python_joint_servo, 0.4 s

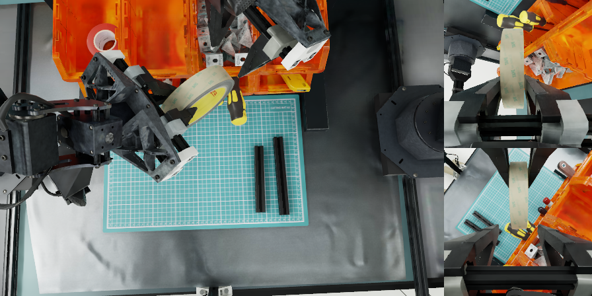R joints -16 4 -30 26 94 -44, 31 -44 408, -32 42 -85, 82 57 -2, 47. L joints -15 1 -14 29 78 130, -19 23 362, 36 -50 -79, 82 58 1, 23. Camera -158 -29 810, 18 0 -98, -4 -100 -1
right.servo_j([-0.285, 0.078, -0.519, 0.447, 1.645, -0.771])
right.gripper.move(0.047)
left.servo_j([-0.265, 0.023, -0.236, 0.510, 1.368, 2.263])
left.gripper.move(0.023)

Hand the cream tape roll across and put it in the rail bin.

right.servo_j([-0.241, 0.110, -0.501, 0.430, 1.580, -0.757])
right.gripper.move(0.048)
left.servo_j([-0.265, 0.024, -0.236, 0.510, 1.368, 2.263])
left.gripper.move(0.000)
